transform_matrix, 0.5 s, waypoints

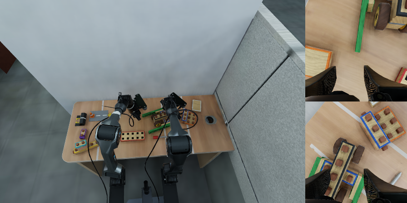R 340 -184 130, 27 -18 -95, -75 -66 -9, 53. L 371 42 81, 16 -22 -96, -89 -46 -4, 44. Camera -173 -37 1026, 56 -3 -83, -4 -100 0
right matrix: 0.604 -0.750 0.271 0.340 -0.733 -0.656 -0.181 -0.184 0.314 -0.090 -0.945 0.130; gripper: 0.053
left matrix: 0.437 -0.885 0.161 0.371 -0.858 -0.464 -0.220 0.042 0.270 -0.041 -0.962 0.081; gripper: 0.044

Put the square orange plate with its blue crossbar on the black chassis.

right matrix: 0.914 -0.327 0.242 0.338 -0.314 -0.945 -0.091 -0.282 0.258 0.007 -0.966 0.112; gripper: 0.054
left matrix: 0.303 -0.949 0.084 0.379 -0.919 -0.315 -0.238 0.018 0.252 -0.005 -0.968 0.071
